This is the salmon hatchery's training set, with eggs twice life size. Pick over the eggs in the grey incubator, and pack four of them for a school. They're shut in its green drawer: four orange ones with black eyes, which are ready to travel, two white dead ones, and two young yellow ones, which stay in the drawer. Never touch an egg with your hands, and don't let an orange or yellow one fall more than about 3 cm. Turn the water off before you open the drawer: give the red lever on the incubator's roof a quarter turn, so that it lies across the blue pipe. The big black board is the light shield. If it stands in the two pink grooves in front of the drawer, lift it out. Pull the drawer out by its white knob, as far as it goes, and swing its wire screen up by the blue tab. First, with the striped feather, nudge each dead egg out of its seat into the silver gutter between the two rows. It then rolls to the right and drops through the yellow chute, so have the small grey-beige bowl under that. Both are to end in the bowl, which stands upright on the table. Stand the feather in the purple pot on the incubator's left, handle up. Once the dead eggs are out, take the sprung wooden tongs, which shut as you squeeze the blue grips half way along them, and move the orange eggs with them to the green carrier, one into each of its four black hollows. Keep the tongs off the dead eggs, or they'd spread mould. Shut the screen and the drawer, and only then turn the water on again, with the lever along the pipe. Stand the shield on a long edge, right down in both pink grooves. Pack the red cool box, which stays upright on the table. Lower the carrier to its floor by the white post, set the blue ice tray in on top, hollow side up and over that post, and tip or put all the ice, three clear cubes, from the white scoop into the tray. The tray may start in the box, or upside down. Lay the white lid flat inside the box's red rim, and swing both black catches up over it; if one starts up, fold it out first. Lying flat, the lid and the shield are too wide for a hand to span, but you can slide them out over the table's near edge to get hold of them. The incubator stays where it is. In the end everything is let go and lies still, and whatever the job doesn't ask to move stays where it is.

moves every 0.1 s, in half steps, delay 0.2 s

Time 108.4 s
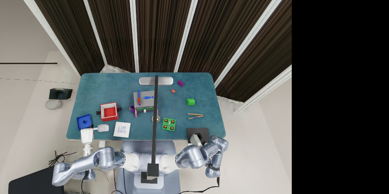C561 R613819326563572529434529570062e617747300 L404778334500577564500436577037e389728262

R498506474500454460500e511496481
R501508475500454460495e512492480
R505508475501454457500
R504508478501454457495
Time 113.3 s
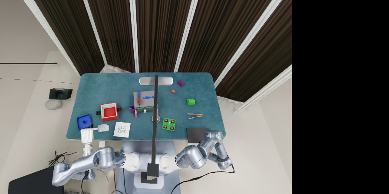C561 R614829323499500600500600500009e609741315 L404778334500577564500436577037e389728262

R514442567479504499495
R516446562477508498495
R517452552476522501495
R518456545476536501495
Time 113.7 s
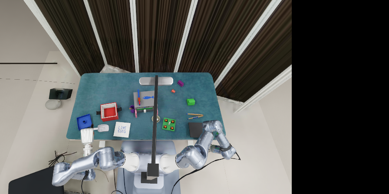C561 R616817334505515599498599485009e602727327 L404778334500577564500436577037e389728262

R515460537475542504495
R515460537478544505495
R516460537479542506495
R514460536479542508495
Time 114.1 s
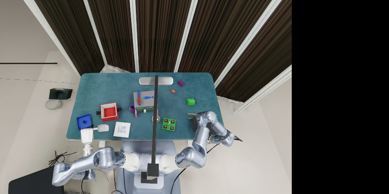C561 R621809342534534588487594469009e590715334 L404778334500577564500436577037e389728262

R513460538483542511495
R511460539484542513495
R513460538485540514495
R512460541486540516495
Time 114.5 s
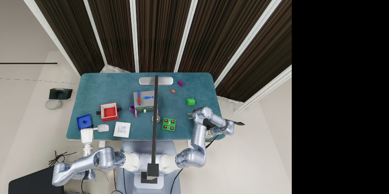C561 R624802348558549564467587463009e583708336 L404778334500577564500436577037e389728262

R513474538491542513495
R513486538496544509495
R515496529496548509495
R513498529497548508495
